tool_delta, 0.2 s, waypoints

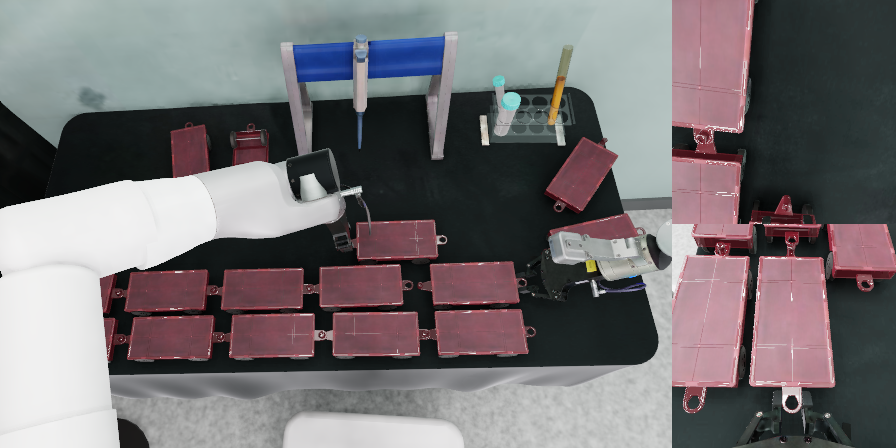R 281 849 245, -70 71 0, -1 -1 100, 18. L -40 812 330, 15 99 3, -16 -1 99, 31. Camera 886, -6 92 40, 100 7 0

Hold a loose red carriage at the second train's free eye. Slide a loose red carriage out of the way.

R500500500500500500482 L493491501499502482501
